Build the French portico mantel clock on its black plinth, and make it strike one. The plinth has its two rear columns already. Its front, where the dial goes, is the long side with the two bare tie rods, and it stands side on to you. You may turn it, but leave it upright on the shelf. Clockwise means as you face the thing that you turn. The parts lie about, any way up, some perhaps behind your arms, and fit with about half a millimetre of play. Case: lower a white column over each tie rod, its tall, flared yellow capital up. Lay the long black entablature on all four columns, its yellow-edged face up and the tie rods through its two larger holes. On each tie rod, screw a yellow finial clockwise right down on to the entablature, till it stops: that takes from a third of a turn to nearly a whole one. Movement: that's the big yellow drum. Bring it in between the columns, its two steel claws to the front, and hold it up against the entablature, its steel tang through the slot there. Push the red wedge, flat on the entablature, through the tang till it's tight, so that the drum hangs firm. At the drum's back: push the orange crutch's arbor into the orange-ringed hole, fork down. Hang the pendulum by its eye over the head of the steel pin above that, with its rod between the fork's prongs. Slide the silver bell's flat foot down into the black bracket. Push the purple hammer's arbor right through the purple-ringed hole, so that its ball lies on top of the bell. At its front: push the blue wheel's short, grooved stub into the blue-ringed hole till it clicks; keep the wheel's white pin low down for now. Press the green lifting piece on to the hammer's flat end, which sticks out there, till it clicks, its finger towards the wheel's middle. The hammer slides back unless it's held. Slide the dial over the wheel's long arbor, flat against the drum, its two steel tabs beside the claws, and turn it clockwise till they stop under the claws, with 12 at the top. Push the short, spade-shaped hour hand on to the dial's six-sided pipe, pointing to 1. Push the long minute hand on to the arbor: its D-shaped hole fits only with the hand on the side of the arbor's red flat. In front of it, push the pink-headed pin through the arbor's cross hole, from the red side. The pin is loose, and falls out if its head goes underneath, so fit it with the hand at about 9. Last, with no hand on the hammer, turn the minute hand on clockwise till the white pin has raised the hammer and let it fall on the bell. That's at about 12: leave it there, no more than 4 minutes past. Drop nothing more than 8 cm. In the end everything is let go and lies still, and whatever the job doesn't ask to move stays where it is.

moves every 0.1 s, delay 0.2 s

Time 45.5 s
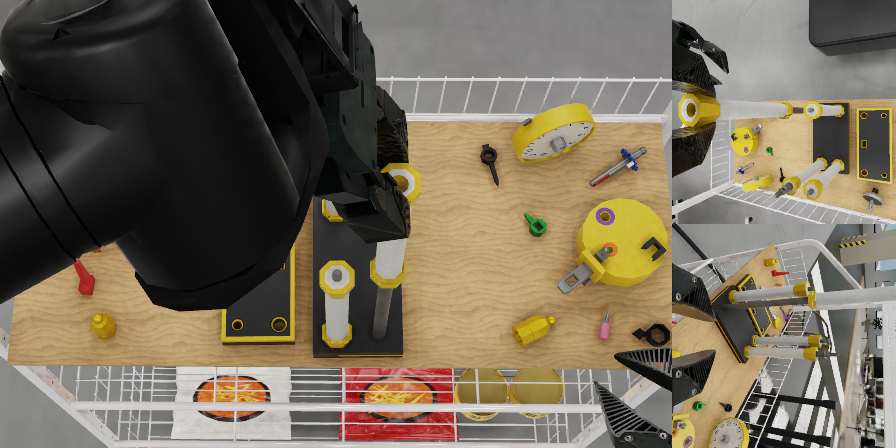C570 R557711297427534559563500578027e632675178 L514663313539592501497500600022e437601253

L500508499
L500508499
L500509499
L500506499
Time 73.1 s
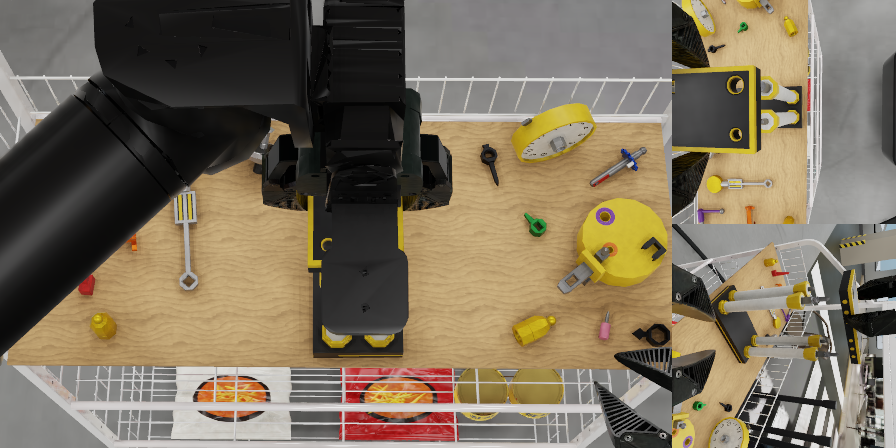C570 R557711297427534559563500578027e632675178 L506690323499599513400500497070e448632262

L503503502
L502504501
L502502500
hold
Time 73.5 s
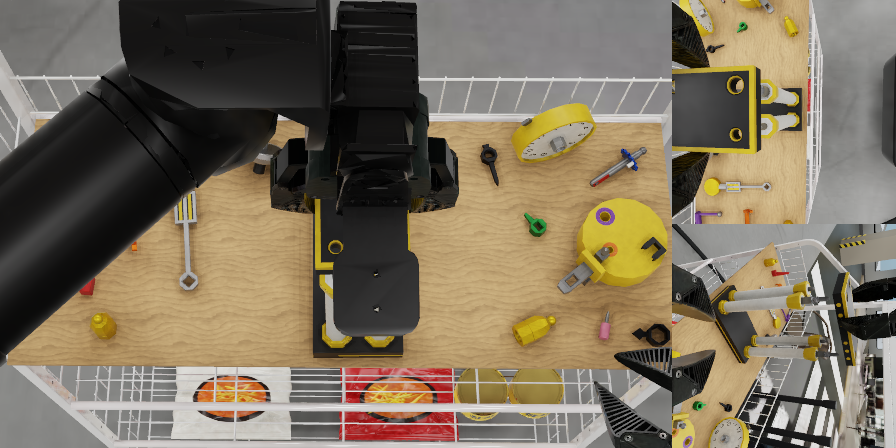C570 R557711297427534559563500578027e632675178 L508692323499599513400500497070e449630262

hold
hold
L500501499499501501490
L500501499497501501490
L499504500
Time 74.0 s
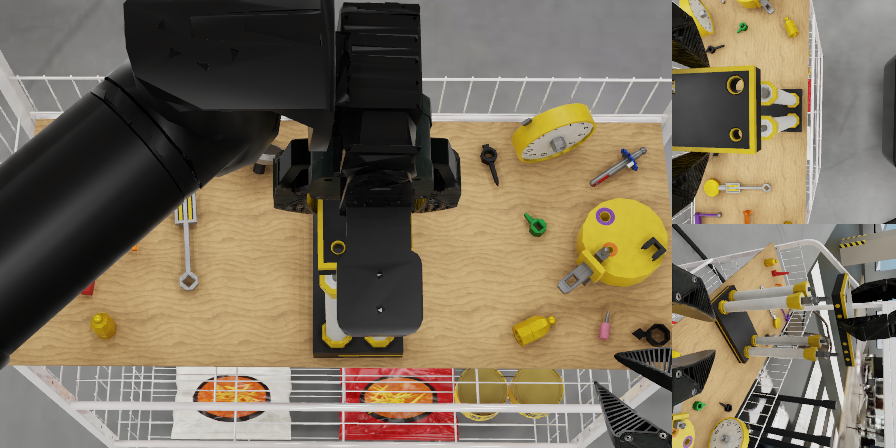C570 R557711297427534559563500578027e632675178 L508693323499599512400499497070e450630262

L498507501
L499507500e501496500
L499506500e501495500
L497505502
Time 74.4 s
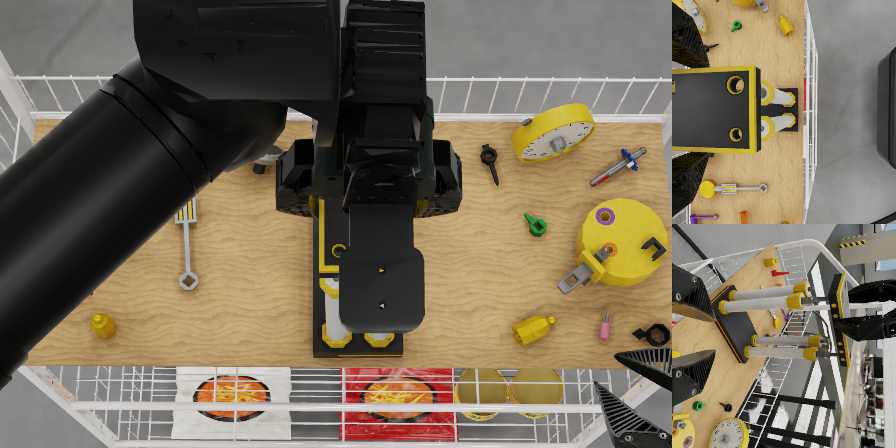C570 R557711297427534559563500578027e632675178 L508695322499600510400499498070e452630262

L499505501
L499506500
L499507500
L499506500
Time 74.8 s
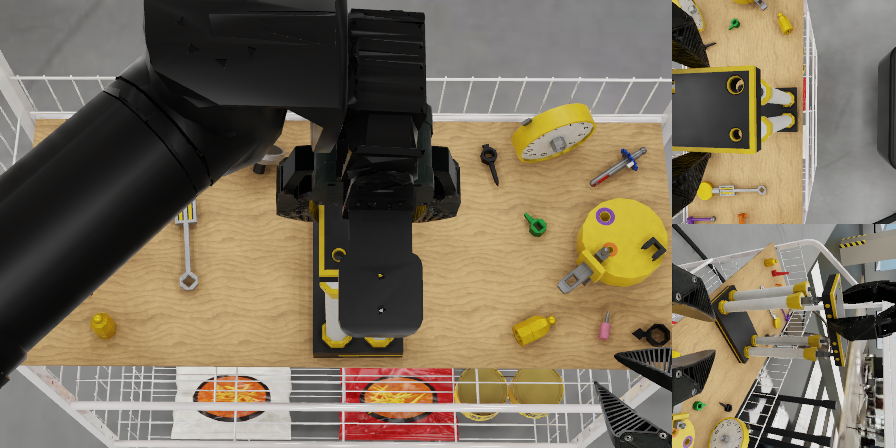C570 R557711297427534559563500578027e632675178 L508697323499599510400499498070e452630262

L499506500
L499507501
L499507500
L499507500
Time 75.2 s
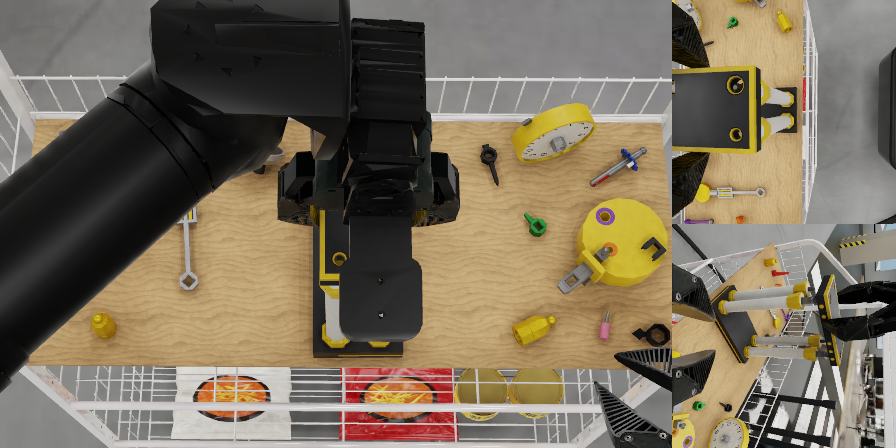C570 R557711297427534559563500578027e632675178 L508699323499599510400499498070e452631262

L500500500
hold
hold
hold
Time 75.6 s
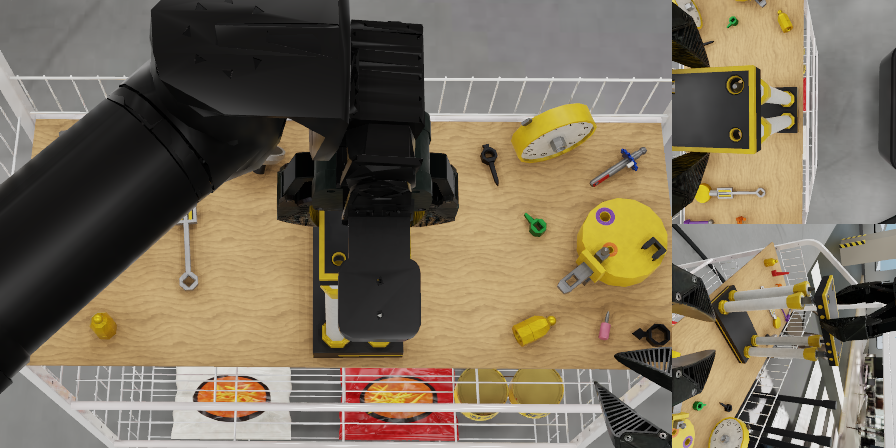C570 R557711297427534559563500578027e632675178 L508700323499599510400499498070e452631262

hold
L500500499
L499499499
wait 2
L499501499
L499503499
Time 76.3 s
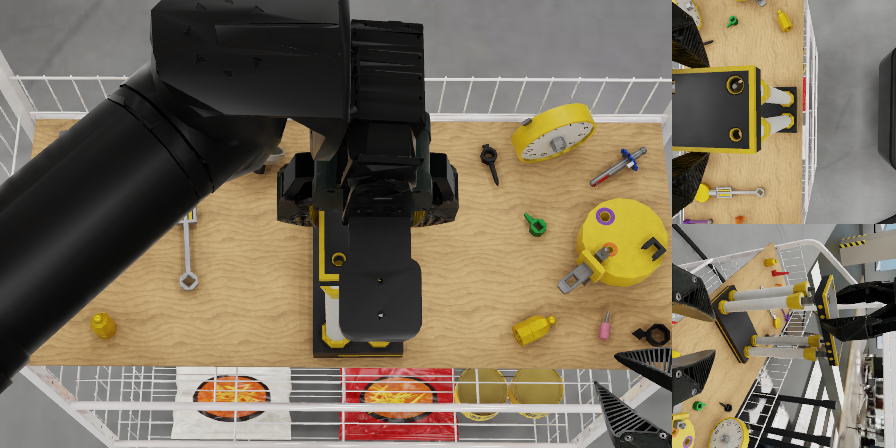C570 R557711297427534559563500578027e632675178 L508700323499599510400499497070e452631262

L500506500
L500508500
L500508499
L500507499
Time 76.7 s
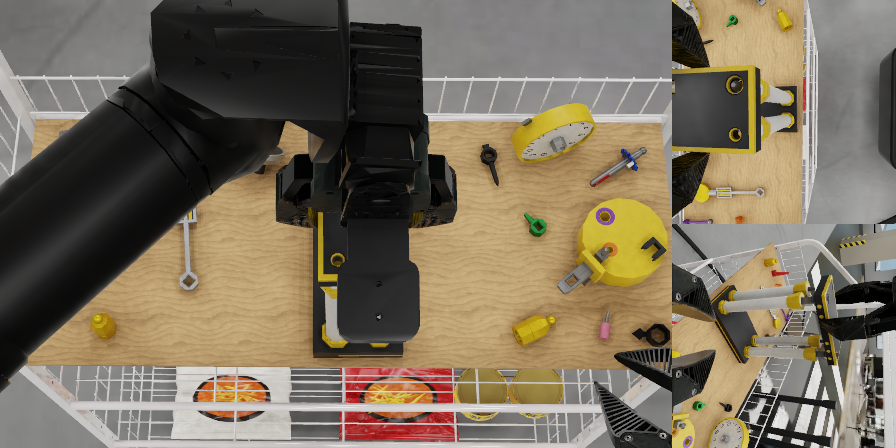C570 R557711297427534559563500578027e632675178 L508701323499599510400499497070e451631262

L500508500
L500507499
L500506499
L500507500
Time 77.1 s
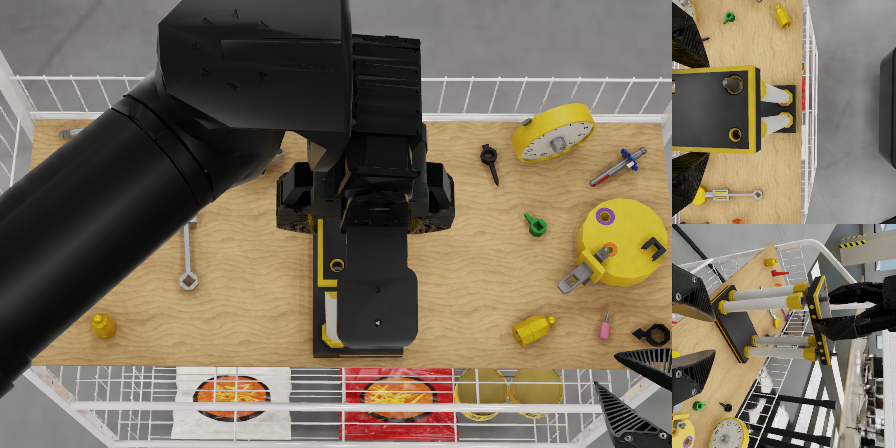C570 R557711297427534559563500578027e632675178 L508703323499599510400499497070e451633263

L500507500
L500507499
L500507499
L500506500
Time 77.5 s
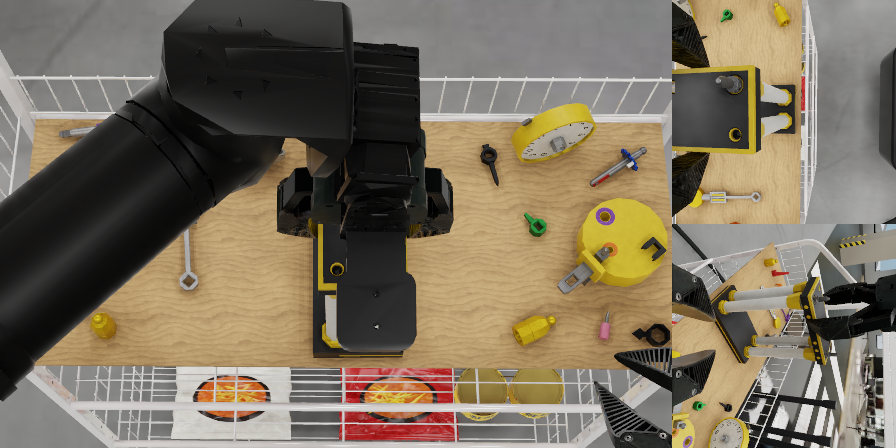C570 R557711297427534559563500578027e632675178 L508706323499599510400499497070e451634263

L500505499
L500505499
L500504499
L500504499
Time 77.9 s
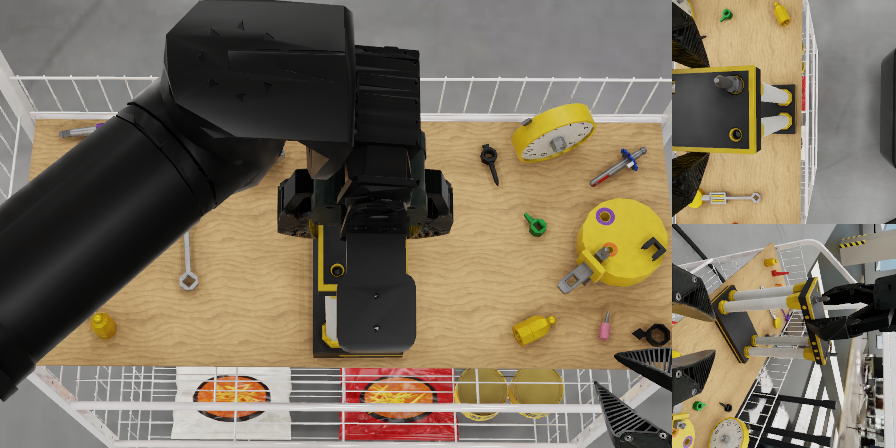C570 R557711297427534559563500578027e632675178 L508706323499599510400499498070e451634263

L500505499
L500505499
L500504499
L500504499
L500503499500500500514
L500501500500500500509
L500497499500500500507
L500493500
L500483499
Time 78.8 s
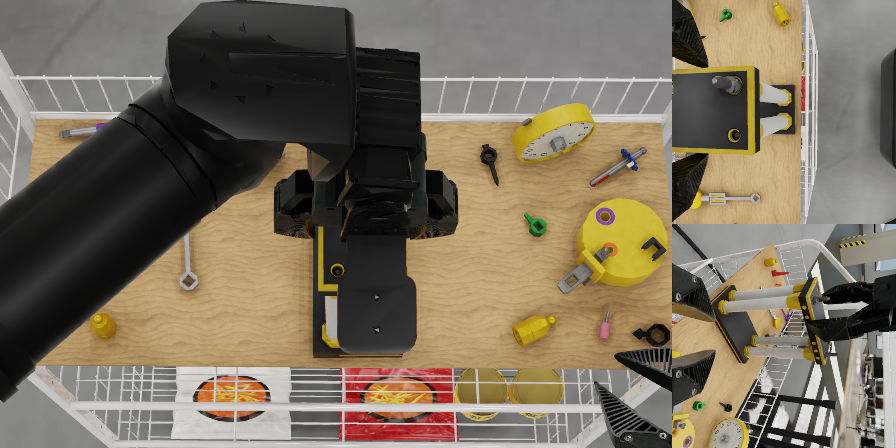C570 R557711297427534559563500578027e632675178 L508706323499599510400499498077e451634263

L500475498
L500476499
L500482500
L499491500
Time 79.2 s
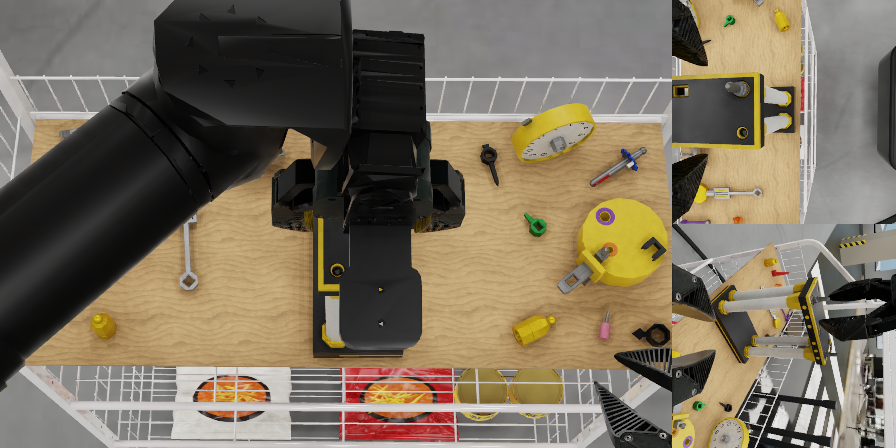C570 R557711297427534559563500578027e632675178 L508699322499599510400499498078e451631262

L499497500
hold
hold
hold
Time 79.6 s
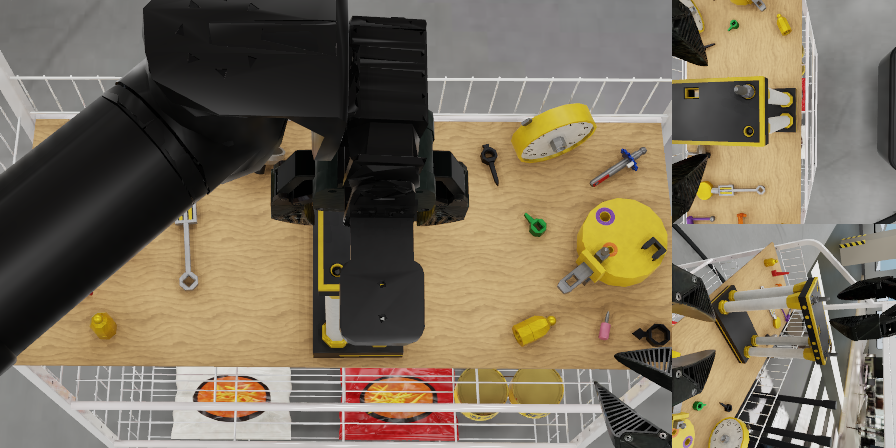C570 R557711297427534559563500578027e632675178 L508696322499599511400499498078e450629262

R499505504499494495515 L492503497498494495500
R499510508498489490515 L485505492496488490500
R500511512499487488511 L481507489494486489500
R499512512499486489500 L486507487494487489500
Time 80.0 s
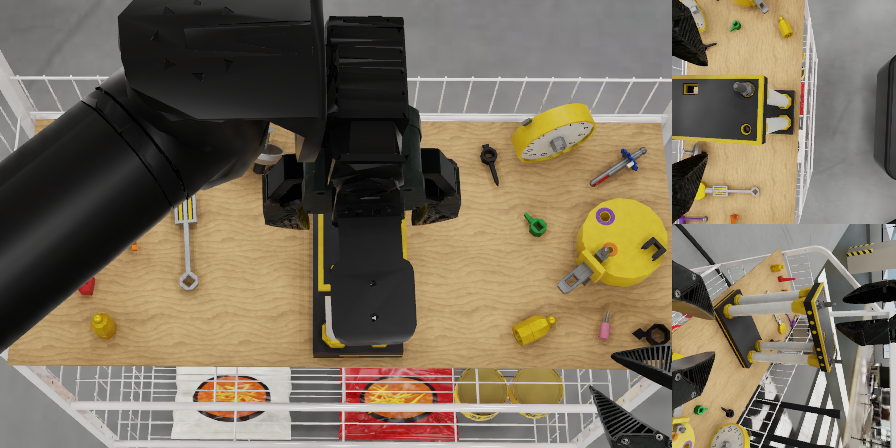C570 R557713297425538554558498581034e633674182 L506697321503600509401504491078e445630261

R499512512499487489500 L485507488495486489500
R500511512499487489500 L484507488495486489500
R499511512498487489500 L485507488495487489500
R499511513499487489500 L485507488495487488500
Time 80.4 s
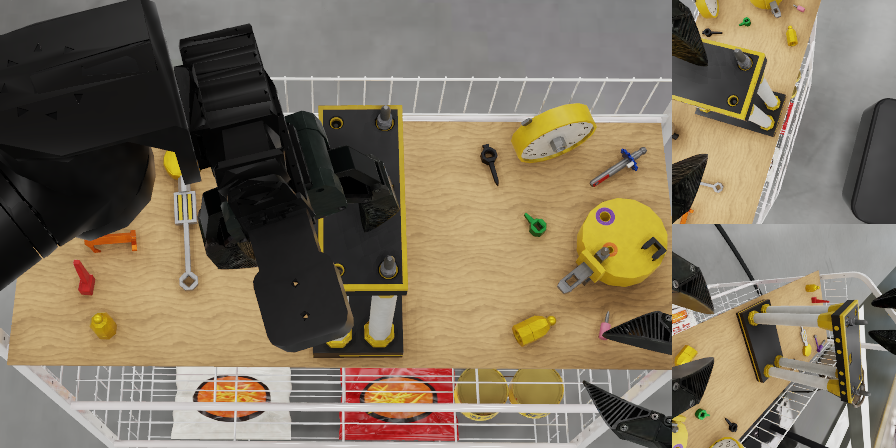C570 R556718301423552538539491592041e634672196 L498699317518598504407519468078e427634257

R497510512499487489500 L484506488494487488500
R498511512499487489500 L484506488494487489500
R498510513499487490500 L484507489495486489500
R498511513498487490500 L484507488495486489500
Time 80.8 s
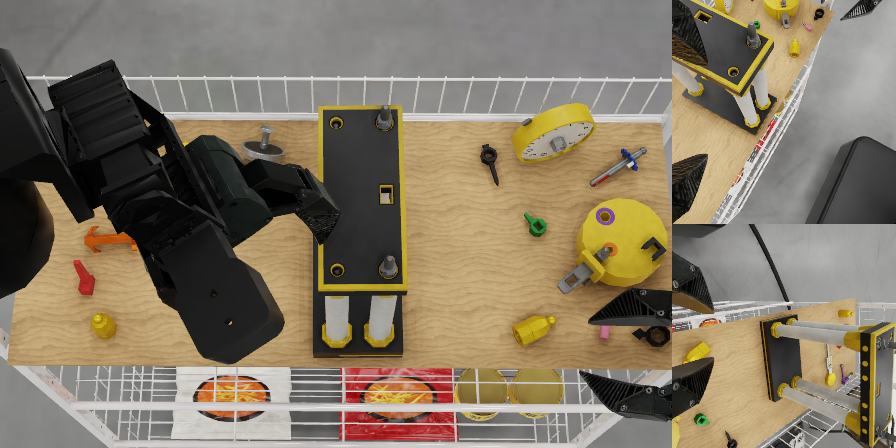C570 R556724305427565522518488598041e630673210 L492702312535594502420531448078e412639248

R498511512498487489500 L483507488495486489500
R498511512499486489500 L484506489495486489500
R498511512499486489500 L483507489494487489500
R499511512498487489500 L484506489494487489500
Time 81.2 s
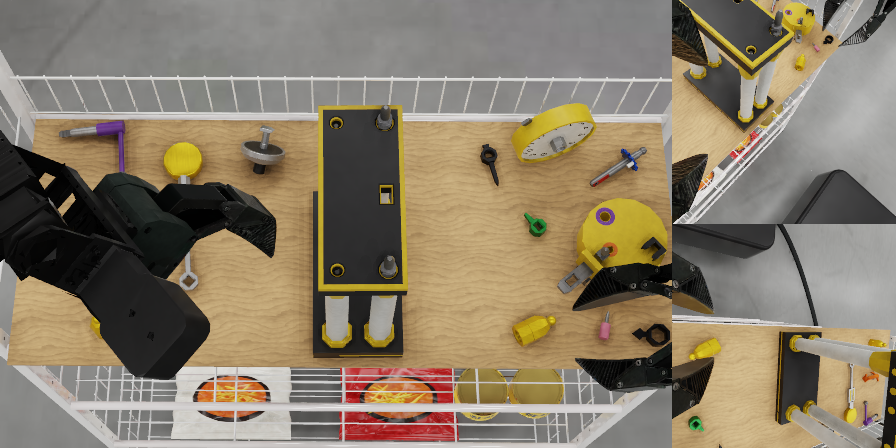C570 R555729309436577506496489599041e623674224 L484704308549587505439539431078e400642237

R499511512498487489500 L483507490495486489500
R499511512499487489500 L483507489495486489500
R499512511499487489500 L482508489494486490500
R499513511498487489500 L483507489495486490500
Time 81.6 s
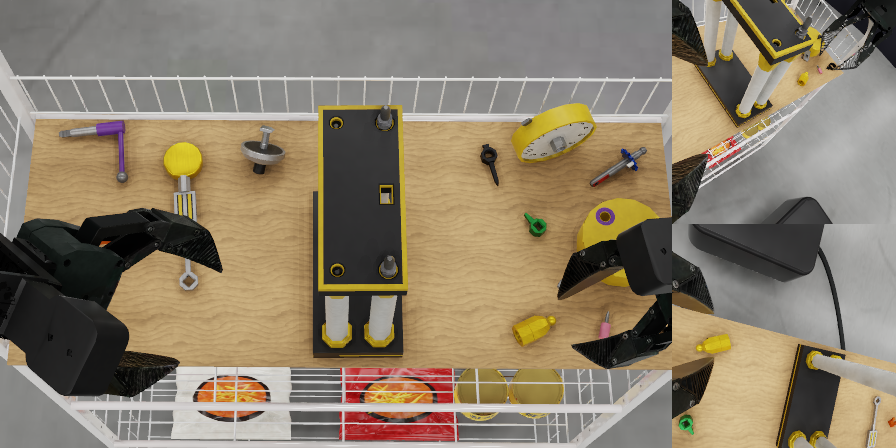C570 R555734313450586493474493596041e614672236 L477706304562578511462542417078e391644225

R496518507498491492500 L483507489495486489500
R494521503499495495500 L483508489494487489500
R497515500500498497500 L490506493496492494500
R499505500 L491505493497493495500
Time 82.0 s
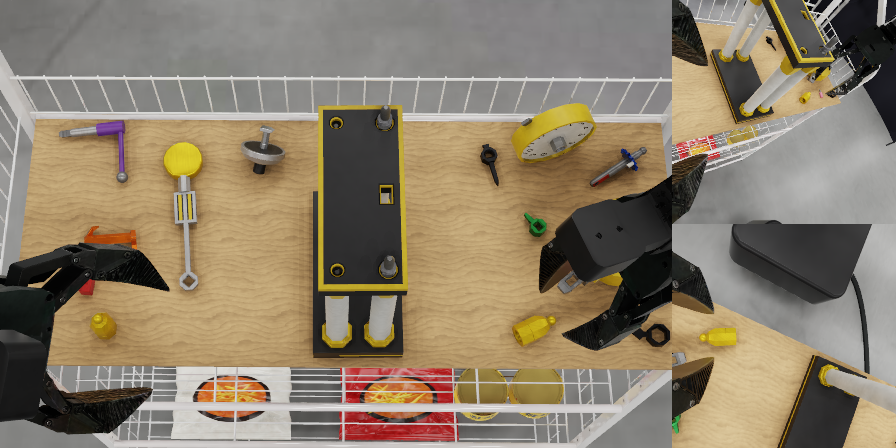C570 R553740317464592484458499591041e604670246 L470708300571567520488540409078e386644214

L491503493497491493500
L487507493496491494500
Re502494503 L495504495498496496500
Re502494503 L495503496499496497500
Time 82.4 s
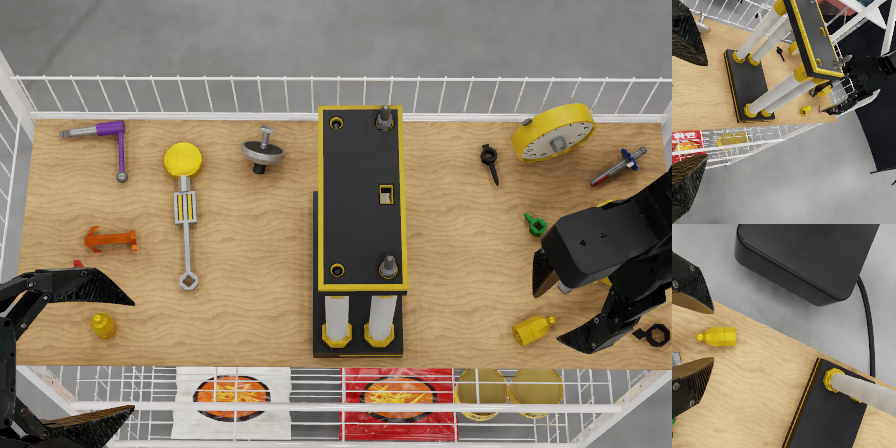C570 R553742317465592484457499590041e602670246 L466710297574561526503536407078e383643207

L494502497498495496500
L493504496498495496500
L494503497498495496500
L493504496498495497500
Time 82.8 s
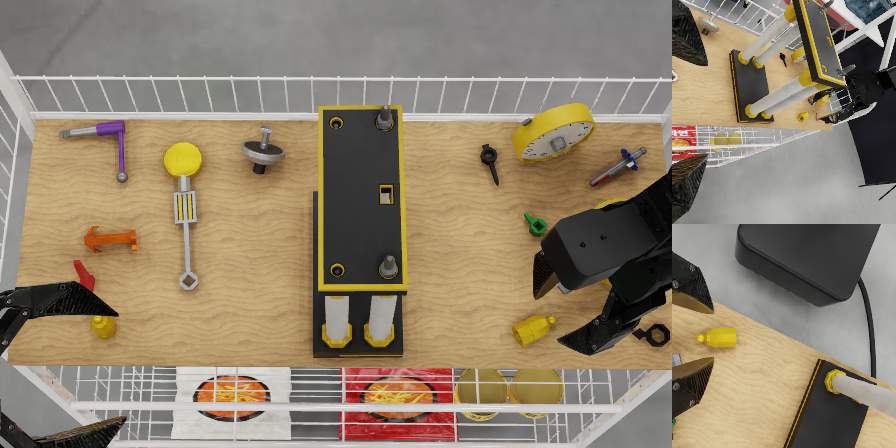C570 R553743316465593484457499590041e603669247 L464711296576558530512533406078e382642203

L495503496498496497500
L497502497499498498500
hold
hold
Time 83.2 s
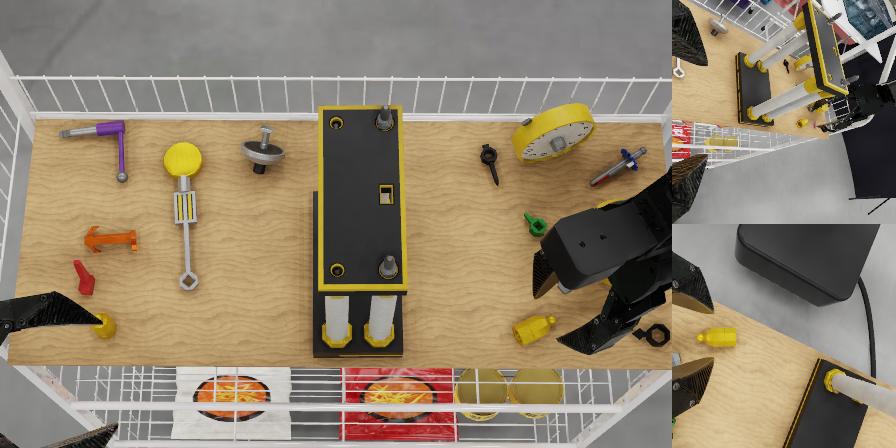C570 R553743316465592484457499590041e602669247 L461711294577555533519530407078e382642201

hold
R496508499
R493516498
R492520496
R494519496
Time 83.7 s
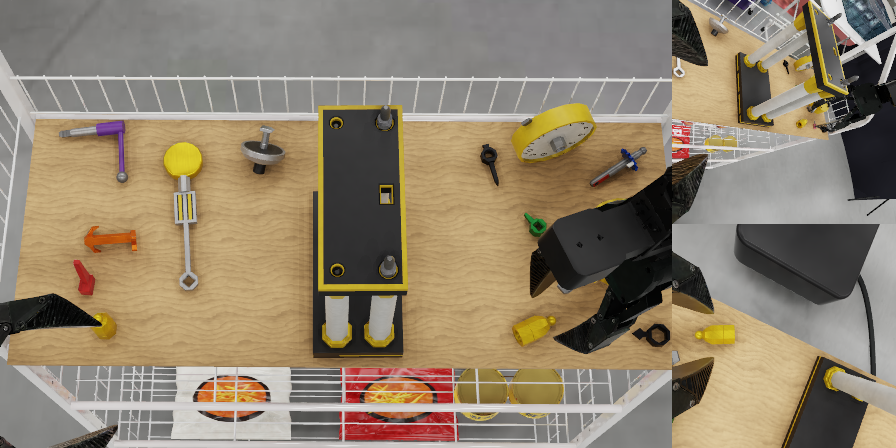C570 R551744317465592485457499590041e602669247 L461712294577555533519530407078e382642200

R496514496
R498511496
R499508498
R499506498
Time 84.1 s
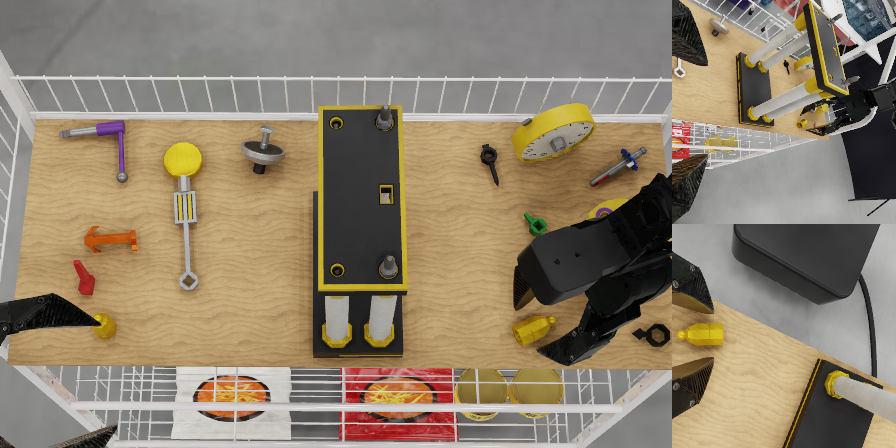C570 R549750316465592485457499590041e599671247 L461712294577555534519530407078e382642200

R499504499
R499503499
R500503499499499500460
R501502499499499500460
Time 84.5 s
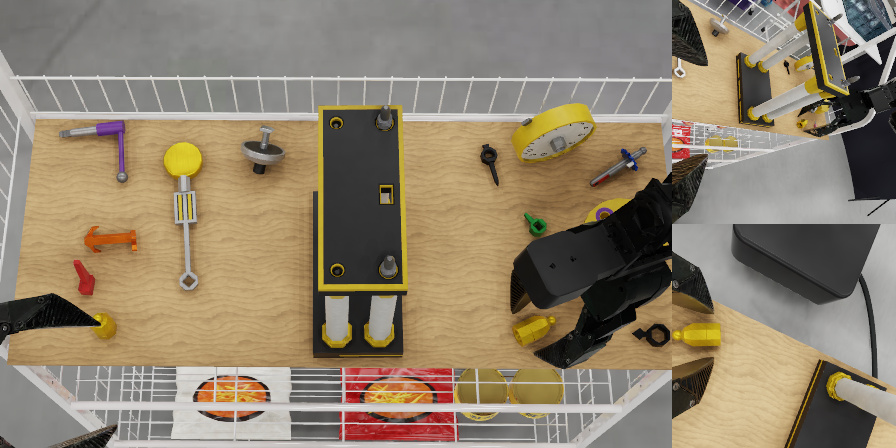C570 R549752315465592484457499590041e599672247 L461712294577555534519530407078e382642200

R501501499499500500470
R500500499500500500482
R499500499500500500482
R500501499500500500482
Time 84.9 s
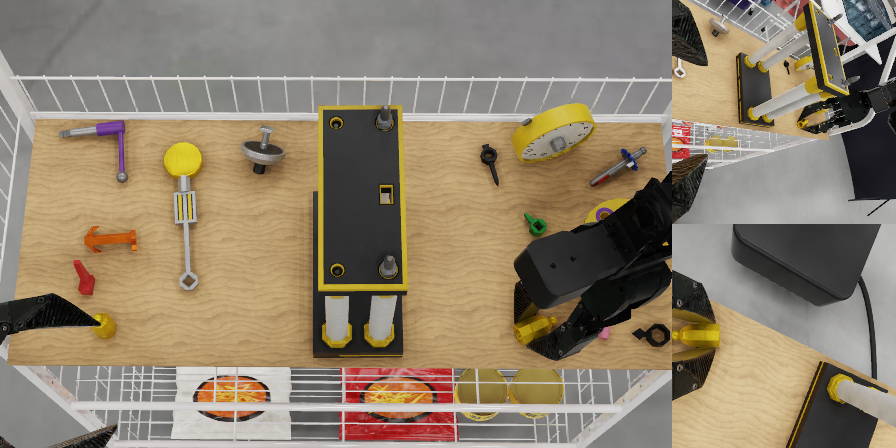C570 R549752315465592484457500590019e598672247 L461712294577555534519530407078e382642200

R502497500
R503492501
R505483503
R506476504
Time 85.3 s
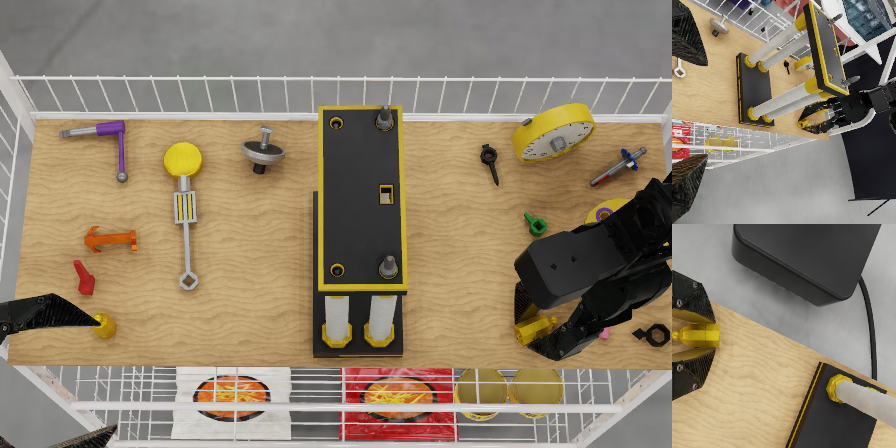C570 R549751315465592484457500590019e599671247 L461712294577555534519530407078e382642200

R504483503
R501494502
hold
hold
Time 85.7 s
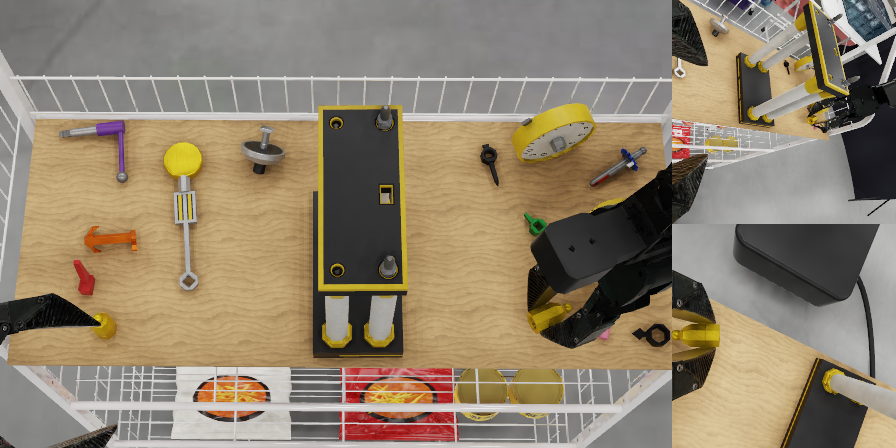C570 R551745316465592484457499590019e601669247 L461712294577555534519530407078e382642200

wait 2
R498488501502498500490
R496476503504496500490
R493475507510492501490
R491481508513488501490
R491486507514487501490
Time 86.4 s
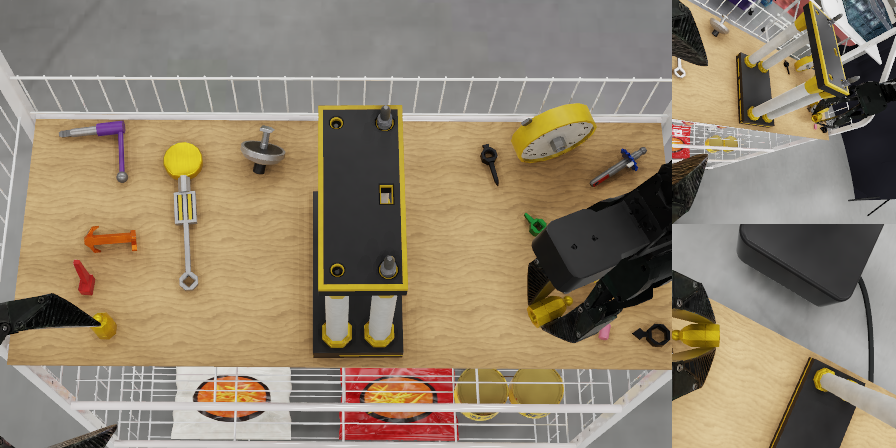C570 R550739317465593487453495588019e603668247 L461712294577555534519530407078e382642200

R490486508514487501490
R491486507514487501490
R490485508514487501490
R491486507514487500490
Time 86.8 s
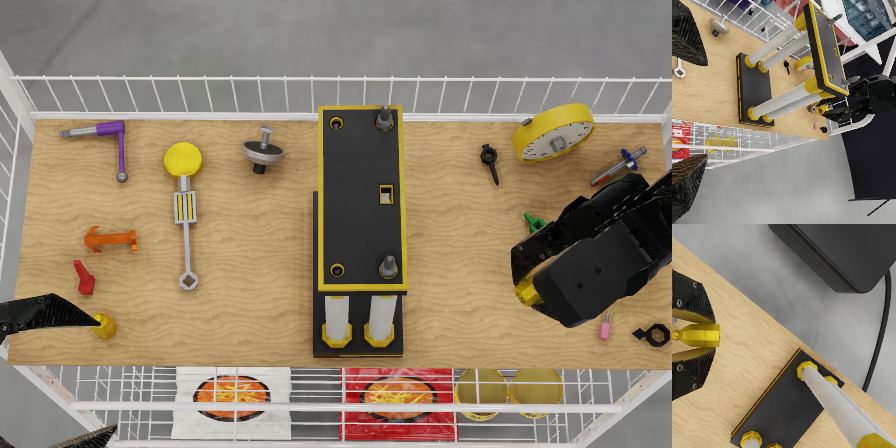C570 R546733320464593499438477575019e607667246 L461712294577555534519530407078e382642200

R491486508514487500490
R491486507514487501490
R491485508514487501490
R491486508514487501490
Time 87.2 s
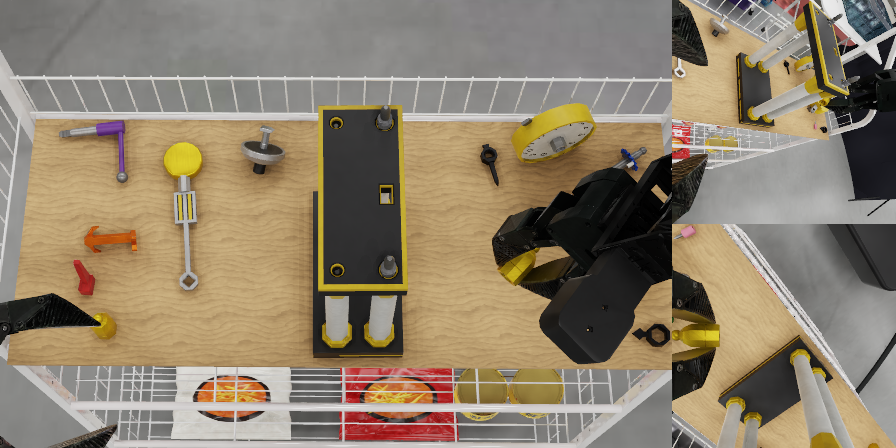C570 R541727324462592511425462555019e609665245 L461712294577555534519530407078e382642200

R490485508514487501490
R491486507514487500490
R491485507514487501490
R491485507514488501490
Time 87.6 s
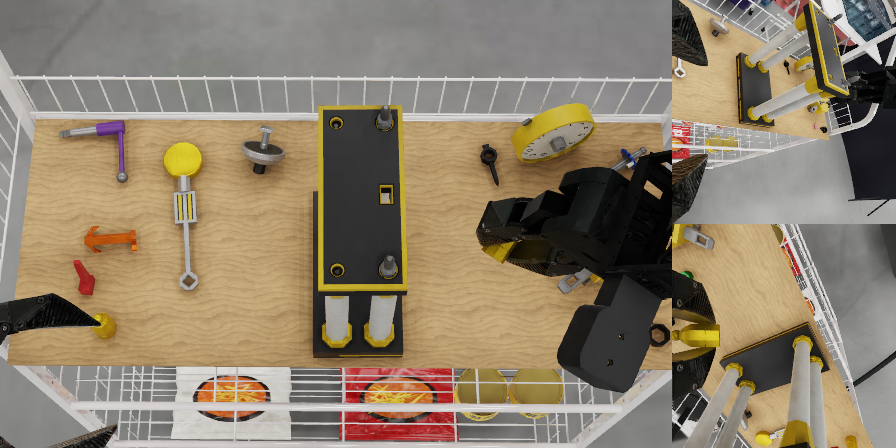C570 R537721327456587522418451530019e610662245 L461712294577555534519530407078e382642200

R491484509514488501490
R490484508514487501490
R491484508514488501490
R490484507514488501490
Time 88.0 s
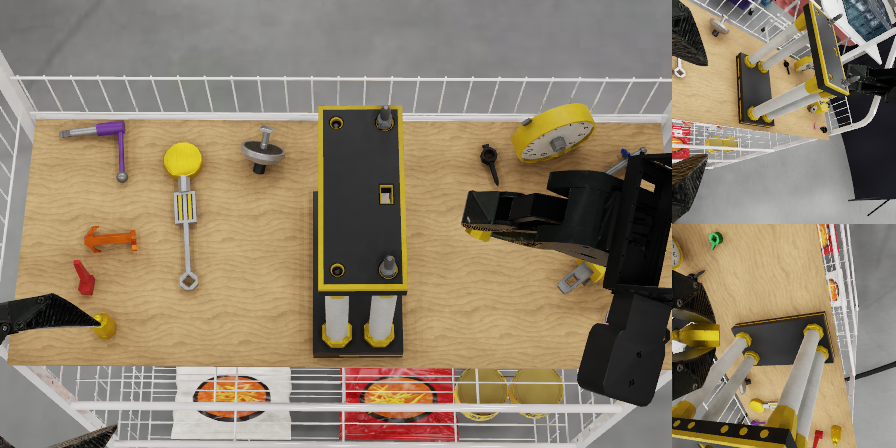C570 R532714330449580531416446503019e611660246 L461712294577555534519530407078e382642200

R490484508514487501490
R490484508514487501490
R490484508514487501490
R490484507513487500490
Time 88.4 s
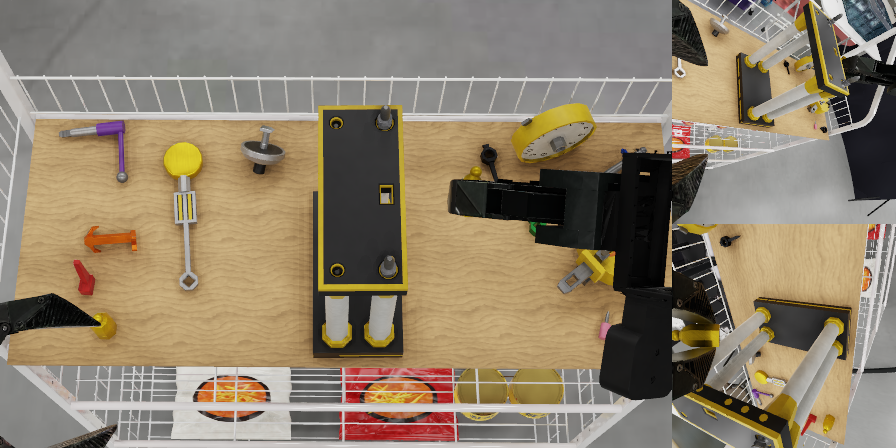C570 R528708334441572537419446476019e612658247 L461712294577555534519530407078e382642200

R491484507513488500490
R489485506514487501490
R489486506514487501490
R490486506514488501490
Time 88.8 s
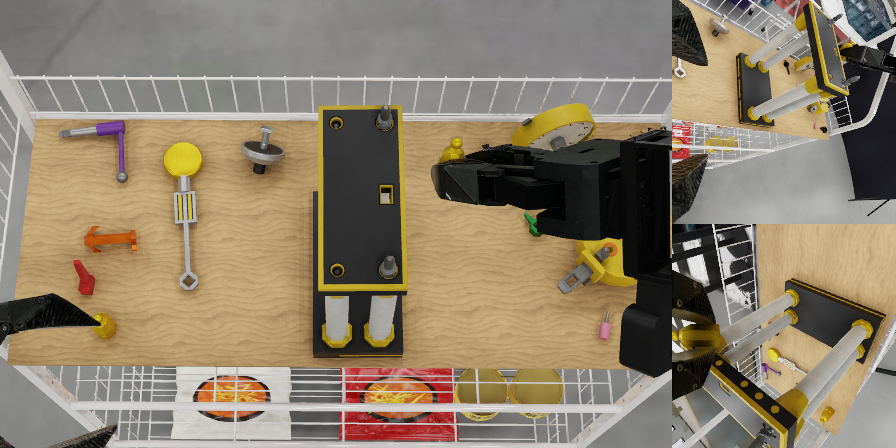C570 R524702337433563538427453450019e612655248 L461712294577555534519530407078e382642200

R490485506514487501490
R490487506514487500490
R490486507514488500490
R489487506513487501490
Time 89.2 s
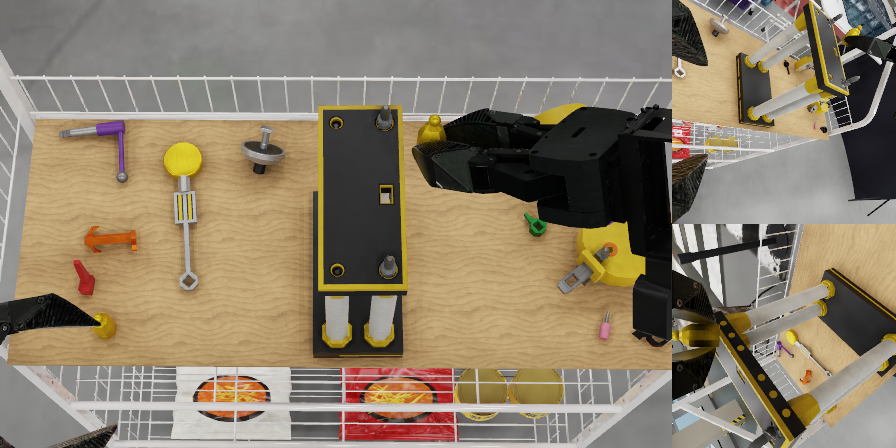C570 R519695340424553537440464428019e612654248 L461712294577555534519530407078e382642200

R490487507513487501490
R491488508513488501490
R491487507514488501490
R491489507514488500490
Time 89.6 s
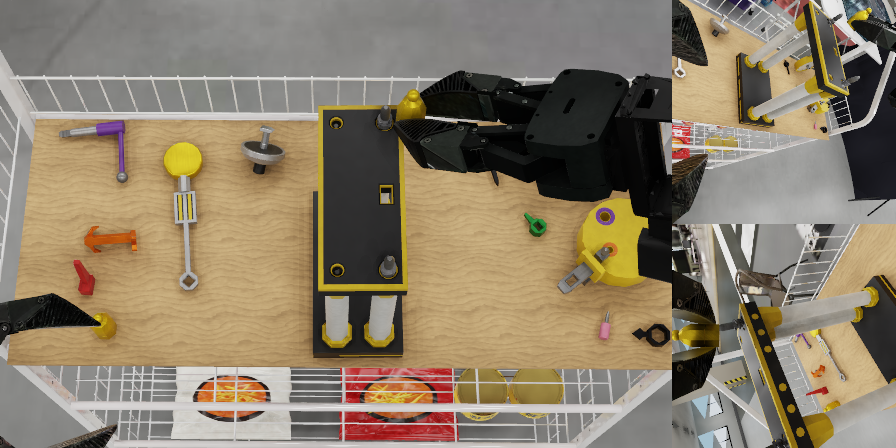C570 R515689342416544531456480412019e610653250 L461712294577555534519530407078e382642200

R491490507513488500490
R495499505508492500490e488507505
R499507504503497500490e493509502
R499509502
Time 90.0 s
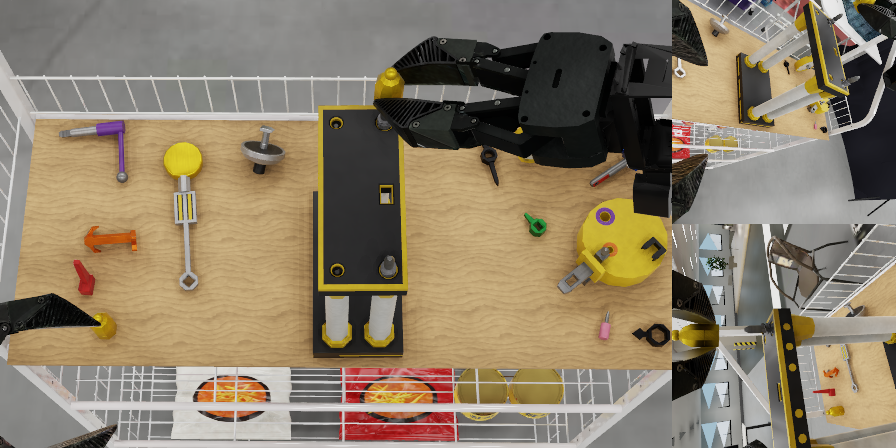C570 R510684345411538524473497404019e606653252 L461712294577555534519530407078e382642200

R499508501502499500490
R499508500
R499508499501499500490
R500505499
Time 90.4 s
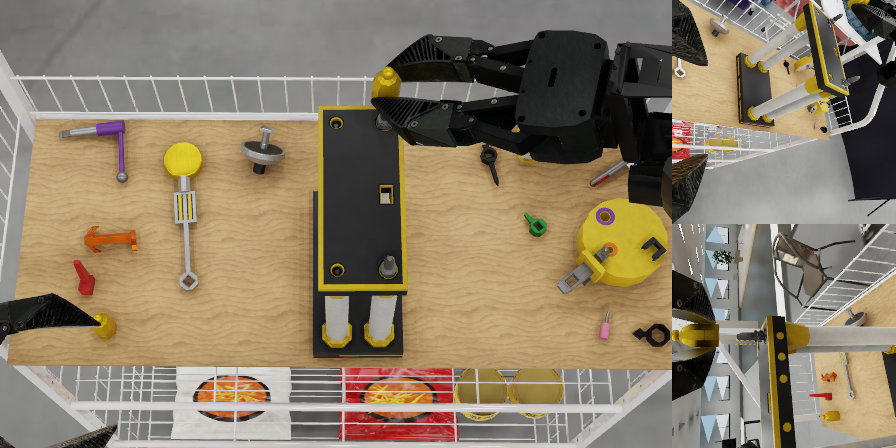C570 R510686346410537523475500403019e603655253 L461712294577555534519530407078e382642200

R500504499
R500503499
R500502499
R500502499
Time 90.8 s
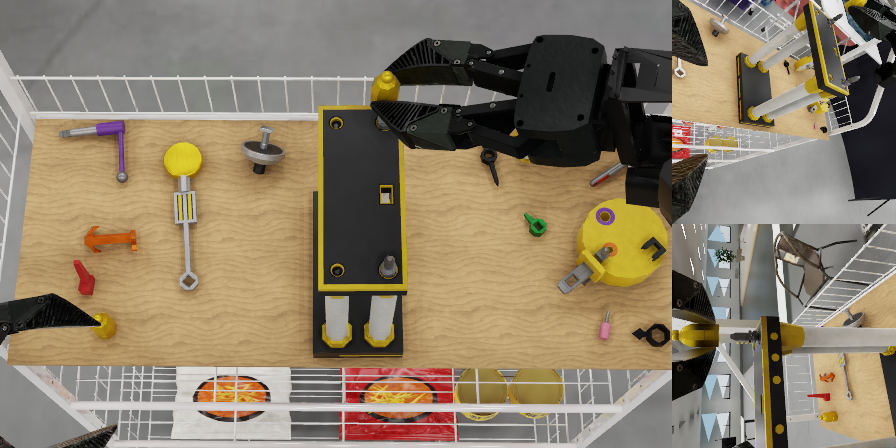C570 R510687346410536523476501403019e603656253 L461712294577555534519530407078e382642200

R500502499
R500502499
R500502499
R500502499
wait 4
R500502500
R501503499499500500490
R501506500
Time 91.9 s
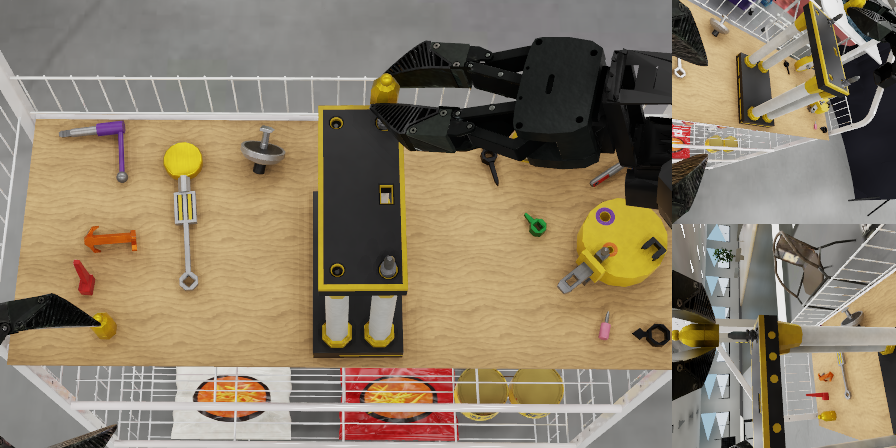C570 R510688346410536523476501403019e603656253 L461712294577555534519530407078e382642200

R501507501
R500507500
R500506500
R500507501
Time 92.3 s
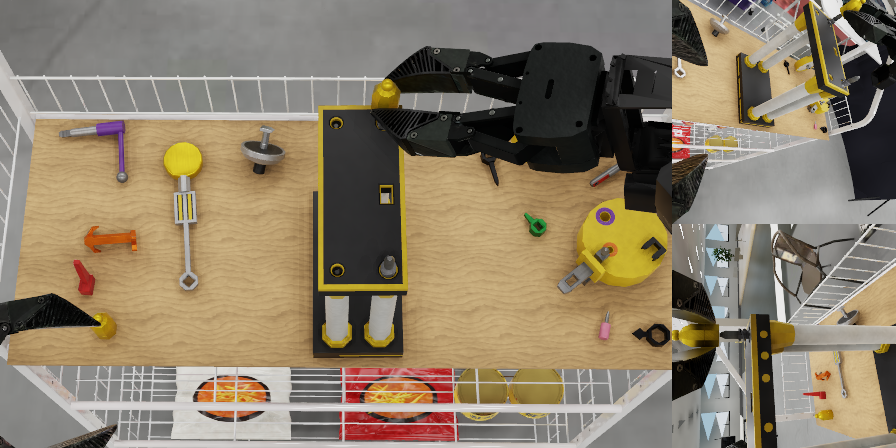C570 R510690345410537522476500403019e603657253 L461712294577555534519530407078e382642200

R500507501
R500507500
R500507500
R500507500
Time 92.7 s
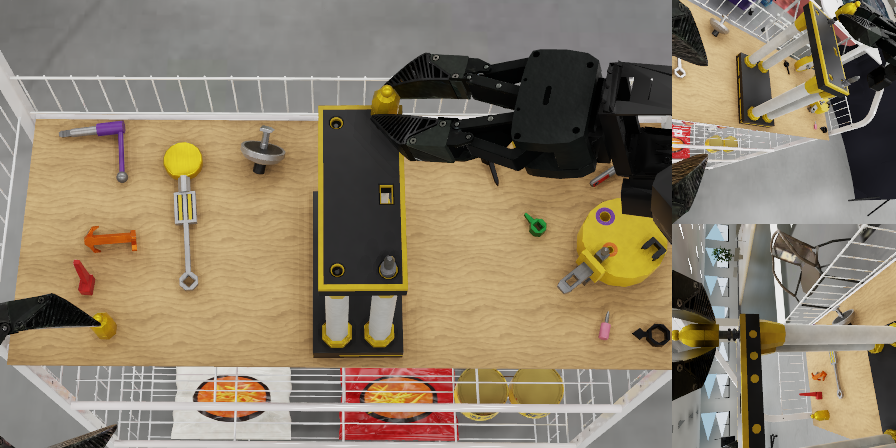C570 R510692345410537523476500403019e602658252 L461712294577555534519530407078e382642200

R500507501
R500507501
R500507500
R499506499
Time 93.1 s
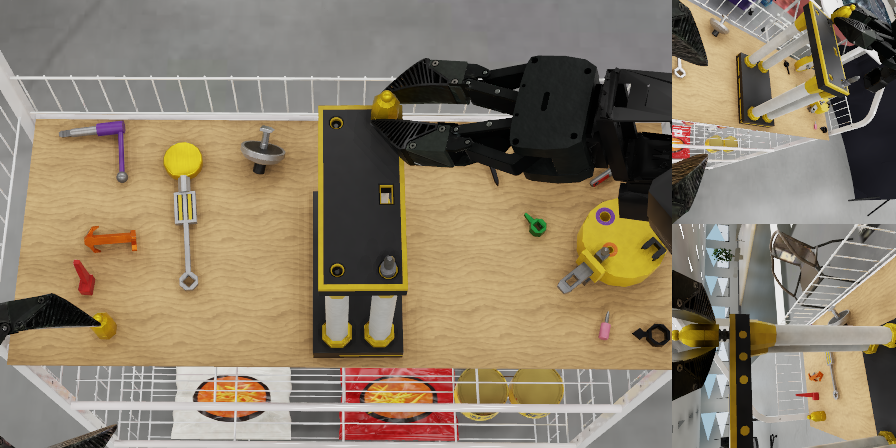C570 R510695346410536523476500403019e602659252 L461712294577555534519530407078e382642200

R499505500
R499505500
R500500500
hold
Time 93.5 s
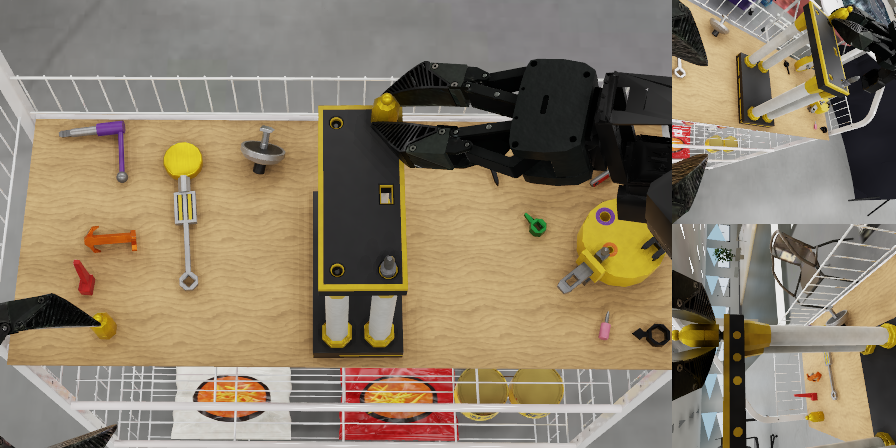C570 R510696346410536523476500403019e601659252 L461712294577555534519530407078e382642200

hold
hold
hold
R501501500500508500490
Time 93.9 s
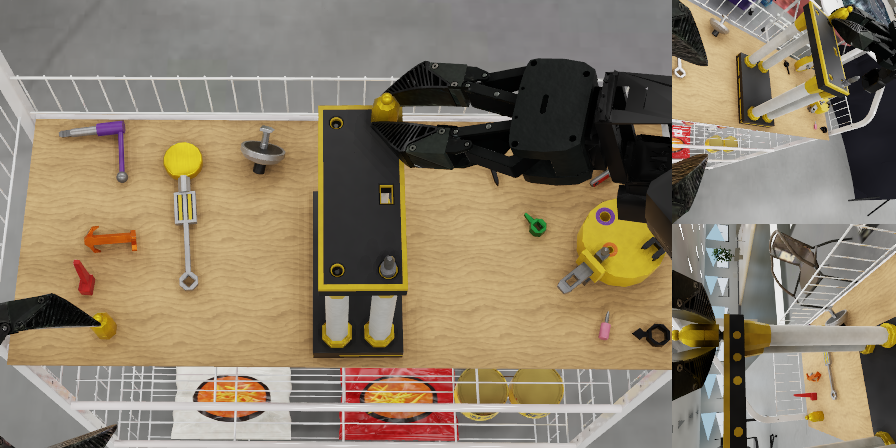C570 R510696346410537523476500403019e602659252 L461712294577555534519530407078e382642200

R502502499500516500490
R501503498500518500490
R501503498500518500490
R502503498500518500490
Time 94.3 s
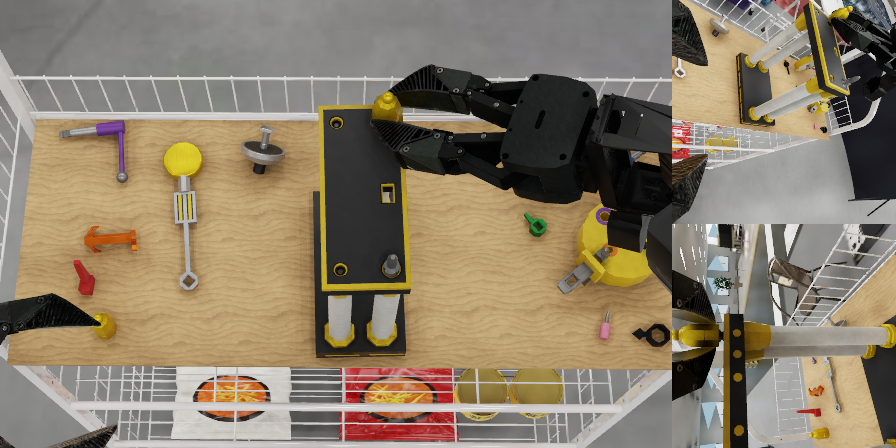C570 R510696346414536537461500408019e607661248 L461712294577555534519530407078e382642200

R502502498500518500490
R501502498499518500490
R501502498499518500490
R501502499499518500490
